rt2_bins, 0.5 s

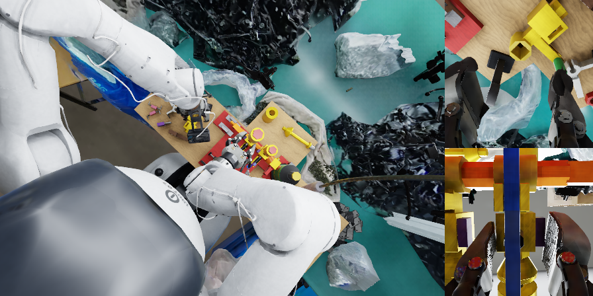R 368 -34 188, 81 -1 -59, 2 100 1, 43. L 311 163 159, -6 -10 -99, -77 64 -2, 61. Camera 241 -31 985, 6 6 -100, 69 -73 0

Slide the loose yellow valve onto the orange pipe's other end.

0 128 128 128 128 128 128 255 118 134 109 147 96 65 126
